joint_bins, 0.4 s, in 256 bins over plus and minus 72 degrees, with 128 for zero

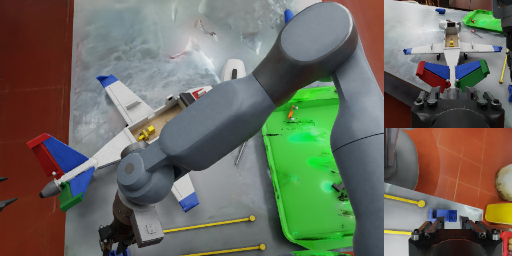R joints -146 -79 94 107 9 1 -36, 245 184 53, -20 46 -86, 8 89 45, 27. L joints -64 -3 103 -91 -52 -1 70, 423 321 189, 19 -75 -64, -98 -20 -5, 49. Camera 113 41 900, 38 -16 -91, -38 -92 0

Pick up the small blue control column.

128 128 128 127 128 130 127 0 128 128 128 128 128 128 128 123
